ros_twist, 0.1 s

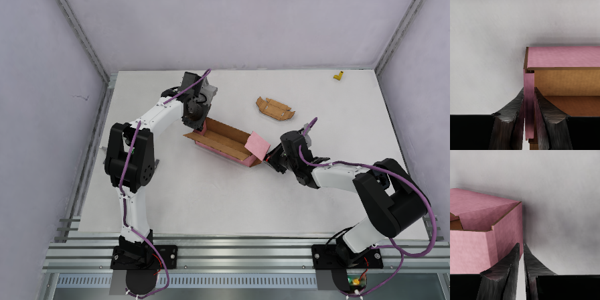R 320 -81 44, 67 35 -65, -34 -63 -70, 4. L 440 148 60, 40 -21 -89, -46 -89 0, 8. Camera -167 21 946, 50 4 -87, 0 -100 -4

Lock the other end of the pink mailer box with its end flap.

right_twist: {linear: {x: 0.016, y: 0.018, z: 0.057}, angular: {x: -0.02, y: -0.01, z: 0.04}}
right_gripper: {position: 0.019}
left_twist: {linear: {x: 0.000, y: 0.000, z: 0.000}, angular: {x: 0.00, y: 0.00, z: 0.00}}
left_gripper: {position: 0.000}
